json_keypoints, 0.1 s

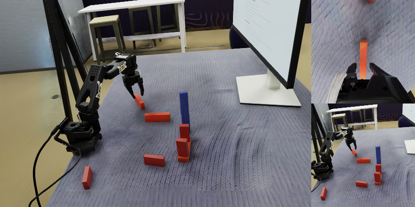R 95 261 47, 2 5 -100, -82 -57 -5, 26. Camera 385 -541 483, -23 84 -50, 97 20 -12
{"arm": {"points": [92.5, 254.1, 166.3, 113.7, 273.5, 47.6, 76.1, 247.6, 45.4]}}

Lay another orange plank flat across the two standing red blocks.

{"arm": {"points": [92.7, 253.8, 148.0, 114.0, 273.7, 29.4, 76.5, 247.7, 27.1]}}
